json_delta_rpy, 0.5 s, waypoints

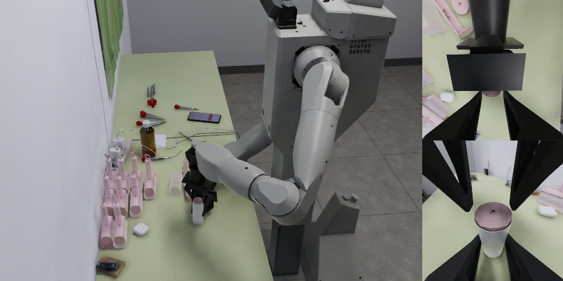R 419 173 46, 38 90 -24, 92 -39 -1, 41. L 418 175 124, -1 -1 -100, -91 41 0, 40. Camera 516 1581 1347, -9 -82 -56, -99 10 0

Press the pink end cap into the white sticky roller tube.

{"right": {"grip": 0.40}, "left": {"position": {"x": 1.6, "y": -0.2, "z": -6.5}, "rotation": {"roll": -0.1, "pitch": -0.2, "yaw": 0.0}, "grip": 0.24}}
